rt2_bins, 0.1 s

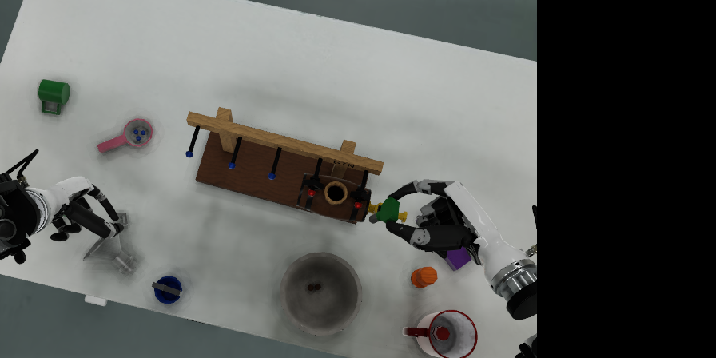R 385 -108 232, -2 99 11, 93 6 -35, 33, tips -57 131 163, -66 184 181, -59 123 127, -78 125 114, -99 131 105. L 288 250 121, -3 -75 -67, 52 56 -65, 24, tips 5 121 196, 6 178 201, 20 129 150, 41 136 144, 62 141 138. Camera 199 -2 1002, 23 7 -97, 28 -96 0

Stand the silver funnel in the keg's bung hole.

0 132 126 121 107 113 130 255 128 128 128 128 128 128 128 128 128 128 128 128 128 128 128 124 134 122 140 134 132 129 128 128 128 128 128 128 128 128 128 128 128 128 128 128 128
